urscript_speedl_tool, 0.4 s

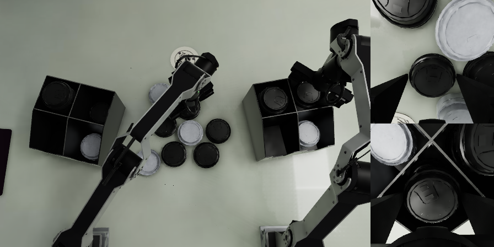R 355 724 264, -1 100 -1, -82 0 57, 82. L 15 837 259, 0 100 0, -82 0 -58, 87. Camera 856, 1 97 23, 100 -1 0

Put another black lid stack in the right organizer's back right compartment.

speedl(in_tool([0.000, 0.001, -0.001, 0.01, 0.01, 0.00]), a=5) # right
rq_move(48) # right
speedl(in_tool([0.002, 0.000, 0.003, 0.00, 0.00, 0.00]), a=5) # left
rq_move(0) # left
